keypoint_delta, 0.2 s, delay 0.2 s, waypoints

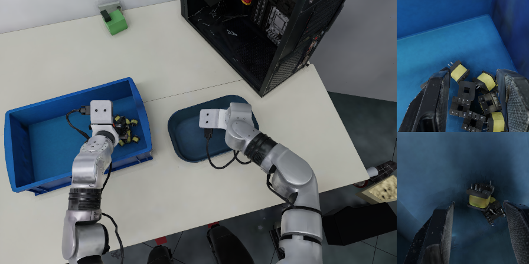R 97 724 306, 2 96 27, 8 -27 96, 34. L -226 687 309, -1 63 78, 100 0 1, 33. Camera 761, 0 93 37, 100 0 0

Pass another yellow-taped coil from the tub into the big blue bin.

R502515508500501496500498505 L500500500505500500496500499
